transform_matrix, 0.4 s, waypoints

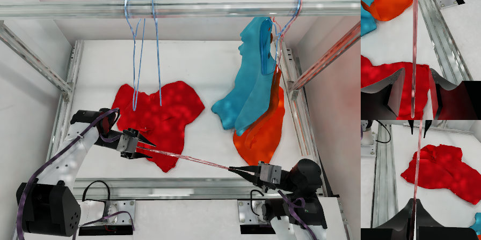R 139 -145 217, 22 97 -9, 96 -21 18, 4. L 208 131 193, -21 -94 -26, -97 23 -8, 37. Camera 58 37 900, 35 -2 -94, -1 -100 1
right matrix: -0.160 0.961 0.225 0.139 0.129 -0.205 0.970 -0.145 0.979 0.184 -0.091 0.217; gripper: 0.004
left matrix: -0.134 -0.969 -0.207 0.208 -0.237 0.234 -0.943 0.131 0.962 -0.078 -0.261 0.193; gripper: 0.037

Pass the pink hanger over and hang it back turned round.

right matrix: -0.154 0.962 0.227 0.139 0.129 -0.208 0.970 -0.145 0.979 0.179 -0.092 0.217; gripper: 0.000
left matrix: -0.135 -0.969 -0.207 0.208 -0.237 0.234 -0.943 0.131 0.962 -0.079 -0.261 0.193; gripper: 0.000
